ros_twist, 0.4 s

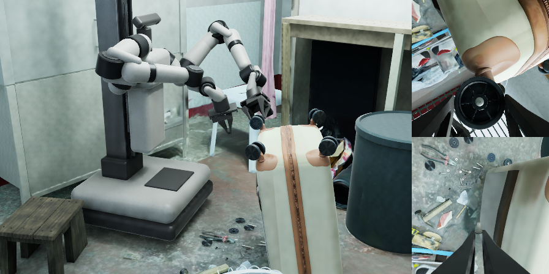R 393 -155 508, 22 19 -96, 90 34 28, 7. L 468 -27 524, 36 -75 -55, 84 1 54, 50. Camera 881 -1712 1081, -33 88 -34, 94 35 0

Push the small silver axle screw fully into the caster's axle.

right_twist: {linear: {x: 0.043, y: 0.020, z: 0.017}, angular: {x: 0.21, y: -0.18, z: -0.12}}
right_gripper: {position: 0.003}
left_twist: {linear: {x: 0.003, y: 0.002, z: 0.002}, angular: {x: 0.00, y: -0.01, z: 0.00}}
left_gripper: {position: 0.046}
